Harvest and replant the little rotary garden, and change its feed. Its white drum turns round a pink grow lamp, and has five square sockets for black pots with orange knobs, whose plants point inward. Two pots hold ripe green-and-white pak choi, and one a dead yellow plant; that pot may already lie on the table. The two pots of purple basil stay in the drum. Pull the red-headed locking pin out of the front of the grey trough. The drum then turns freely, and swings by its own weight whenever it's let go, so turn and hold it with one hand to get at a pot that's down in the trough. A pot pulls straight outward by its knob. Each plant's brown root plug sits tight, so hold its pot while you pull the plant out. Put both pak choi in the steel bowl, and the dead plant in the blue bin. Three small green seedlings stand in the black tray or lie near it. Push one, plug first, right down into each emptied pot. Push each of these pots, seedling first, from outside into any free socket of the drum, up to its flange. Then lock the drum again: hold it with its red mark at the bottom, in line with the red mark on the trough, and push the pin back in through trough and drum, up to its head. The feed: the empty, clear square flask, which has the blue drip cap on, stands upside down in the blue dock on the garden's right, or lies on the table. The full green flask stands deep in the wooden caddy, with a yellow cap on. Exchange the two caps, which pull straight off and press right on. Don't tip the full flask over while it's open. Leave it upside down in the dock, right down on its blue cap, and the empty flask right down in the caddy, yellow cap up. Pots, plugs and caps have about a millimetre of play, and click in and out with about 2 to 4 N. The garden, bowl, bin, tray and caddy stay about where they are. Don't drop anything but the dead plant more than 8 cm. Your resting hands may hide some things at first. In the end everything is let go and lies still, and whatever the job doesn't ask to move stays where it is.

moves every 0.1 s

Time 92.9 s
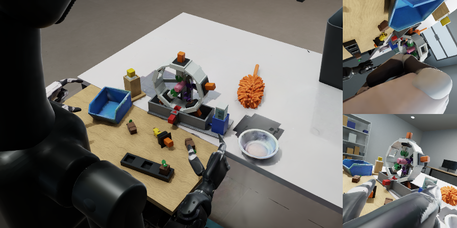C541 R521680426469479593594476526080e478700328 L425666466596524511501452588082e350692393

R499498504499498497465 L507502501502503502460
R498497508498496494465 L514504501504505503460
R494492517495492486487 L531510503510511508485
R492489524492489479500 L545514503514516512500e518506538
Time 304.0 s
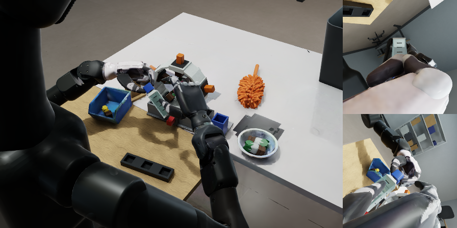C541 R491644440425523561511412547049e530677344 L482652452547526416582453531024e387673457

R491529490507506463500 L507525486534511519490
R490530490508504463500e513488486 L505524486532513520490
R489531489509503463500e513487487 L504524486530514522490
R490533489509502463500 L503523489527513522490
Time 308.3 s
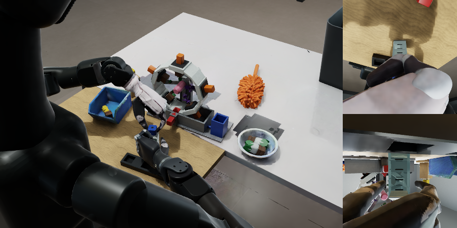C541 R482694445513534593401499515040e531676347 L483685444492588453599500484024e399655468

R503500499500501500460
R502501499500500500473
R501501500500500500473
R501500500500500500473
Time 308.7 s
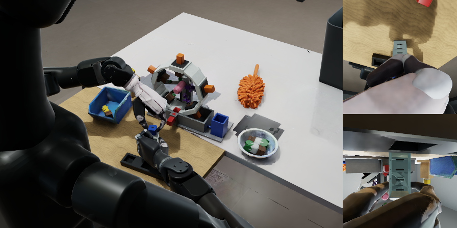C541 R482694445514534593401499515031e531675347 L483685444493588453599500484024e399655468

hold
L500497500
L500493500
L501488500
L501482500
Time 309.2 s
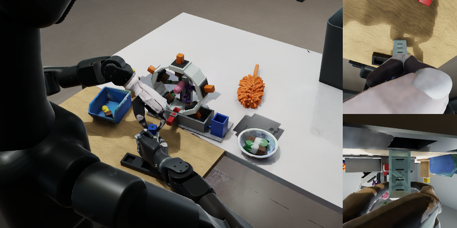C541 R482693445513533593401498515031e531675347 L483683444492588452599500485024e399654469

L501475501500500498490
L500472503
L486483511500498493490
L474494518500496489490
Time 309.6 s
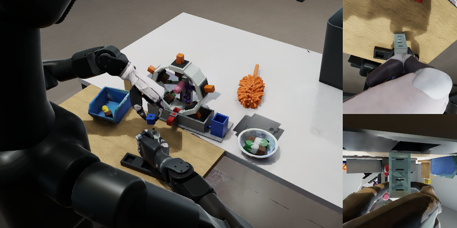C541 R483694445514534593401499515031e531675347 L481673446500588453599492485024e395652470

L455520514500495494490
L445539505501494499490
L445545498501492505490
L448545495500489509490
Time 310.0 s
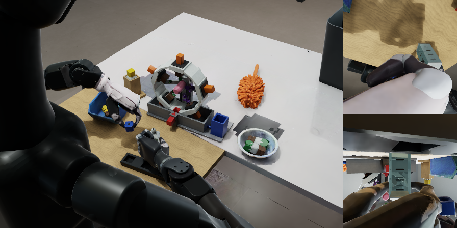C541 R483694445514534593401499515031e531675347 L463686448505589455600492496024e374658466

Re503496502 L461537496498487508490
Re503496502 L472530496495487507490
L485530497497492504490
L494531498499498502490
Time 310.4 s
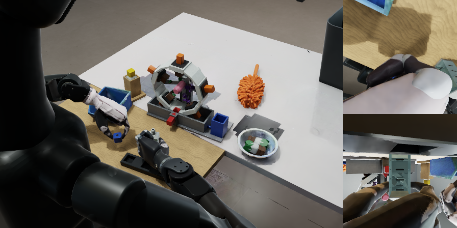C541 R483694444514534593401499515031e532675347 L454698448506589454600499510024e364662461

L497525497
L499519497
L500510498e500509493
L500504498e500507495
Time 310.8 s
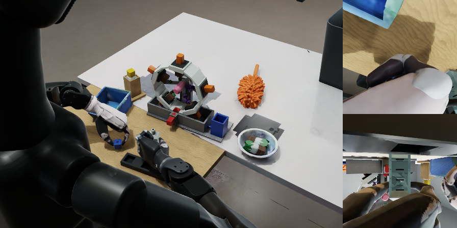C541 R483694444514534593401499515031e532675348 L453704448505588453599500510024e364665459

hold
hold
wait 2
R500500500500500500529 L499503499
R500500500500500500529 L499506500
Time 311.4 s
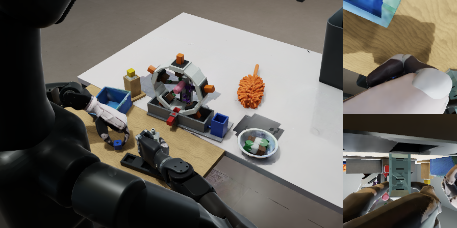C541 R483694445514534593401499515041e532674347 L453704447505588453600500509024e364666458

R499498494500500500519 L499508500501499500490
R498496488499500500505 L500508500
R495494477 L500504498
R494493470
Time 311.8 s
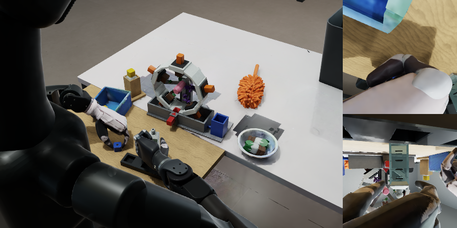C541 R481690440513533593401498515051e533673344 L453707447505589454599500510024e363667457

R495496474
R498499481
R499502490
R500503495
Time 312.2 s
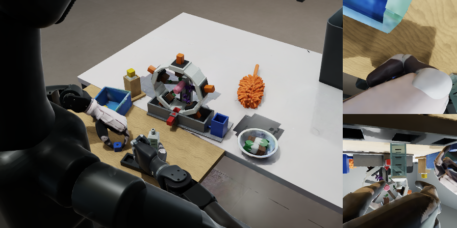C541 R480688434513534593401497515051e535673339 L453707447505589454599500510024e363667457

R500503498
R500502499
R500502499
R500502499
R500502499
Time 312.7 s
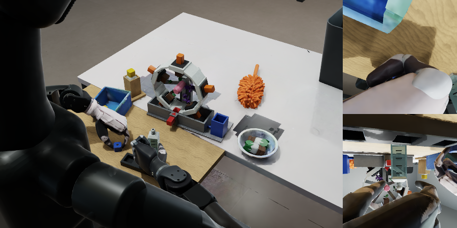C541 R480689433513534593401498515051e535673339 L453707447505589454599500510024e363667457

hold
hold
hold
R502495502502499500500 L500500500500500500527
R503490505504498499500 L500500500500500500527
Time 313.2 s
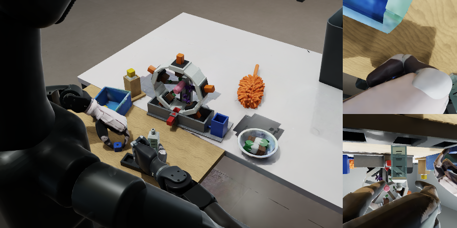C541 R480689433513534593401499514051e535672339 L453707447505589454599500510033e363667457

R509475511509497498500 L500494504500500500518
R514462518513495496500 L499488507500500500505
R522451522517494493500 L501479512502502499500
R527444525519494492500 L502471517505503499500
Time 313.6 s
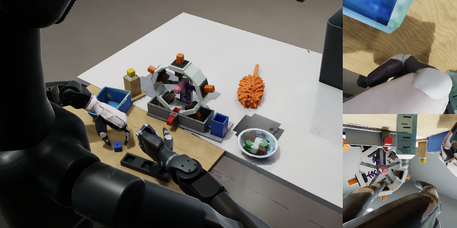C541 R486675439507517598400502506051e539667342 L453702449505589454600500510042e364665459

R531440523518495491500 L506463528509502499500
R532439520517496490500 L509460537512501500500
R534437516515497491500 L508460552508493500500
R536437512514498493500 L506461562503485499500
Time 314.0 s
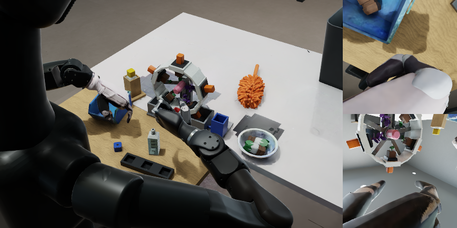C541 R497653446501495600401512502051e545656346 L455689464506593463599499514042e366656466

R536437506514499494500e510478500 L503466569501480499500
R536438502513500496500e507484498 L503469568501480499500
R534442497513501498500 L508472567503482500500
R533445493514501499500 L514474566505485500500e528486512
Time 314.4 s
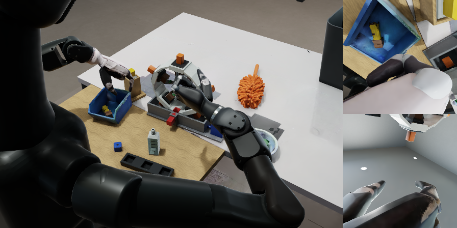C541 R511631446500478598401516504051e549649346 L456679492515594469591499540042e370648470

R527454491514500499500e500501498 L516475566507486502500e534485512
R522463491514501498500e496511501 L516477560505486503500
R514478494510501500500 L509480551504487502500
R507489496506500501500 L503484542503488502500
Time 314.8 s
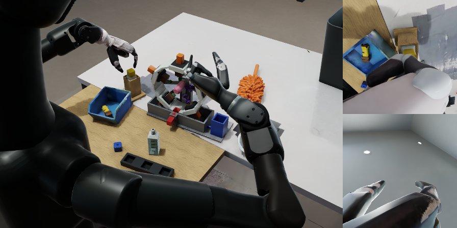C541 R519618443501463593402518508051e548650345 L459673516517596478581499558042e381642474

R503493497504499500500e493514505 L500489528501491502500
R501496499e491518506 L500492518501494501500
L501494508
R499502501 L501497502
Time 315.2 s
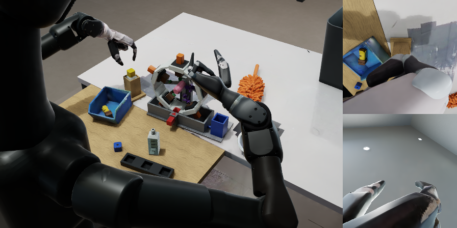C541 R519616442500460592402518507051e546654347 L458671522517597481577500564042e384640475

L502498500
L501498500
L501498500
L501498500
hold
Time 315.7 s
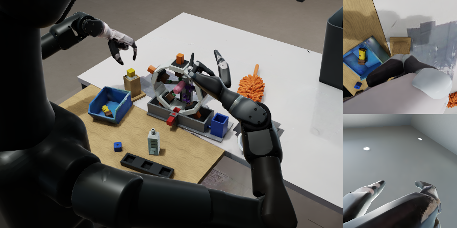C541 R519616442500460592402517507051e546654347 L459671522517597481577499564042e385640475

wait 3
L501505499
L502510497
L502518494
L502524493
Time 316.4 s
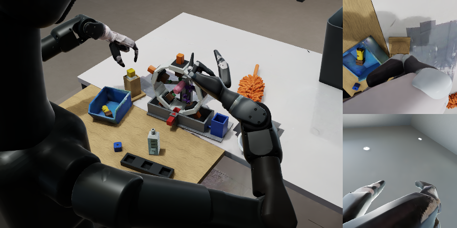C541 R519616442500460592402517507051e546654347 L460674521517597481577499564042e385641474

L502524493
L501521494
L501517496
L501514497
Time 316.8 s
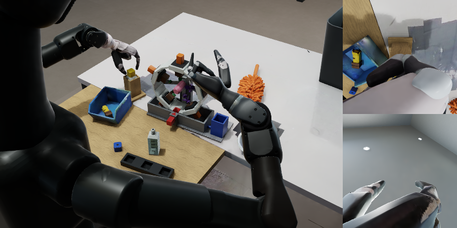C541 R519616442500460592402517507051e546654347 L461680520517597481577499564042e385645473

L500509498
L499505499e501507498
L499503500e501506498
L500503498
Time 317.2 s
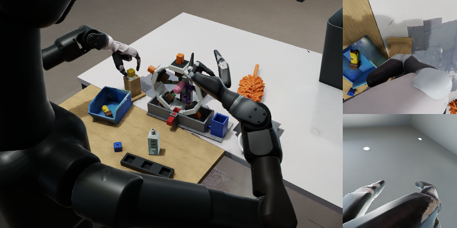C541 R519616442500460592402517507051e546654347 L461681520517597482577499564042e386647473

L499503498
L498503499
L499502499
hold
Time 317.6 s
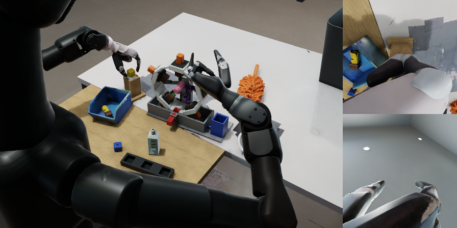C541 R519616442500460592402517507051e546654347 L461682519517597481577499564042e386647473

hold
hold
R500498503 L499500500500500500460
R500497507 L499500501500500500460
R499496509 L500500501500500500480
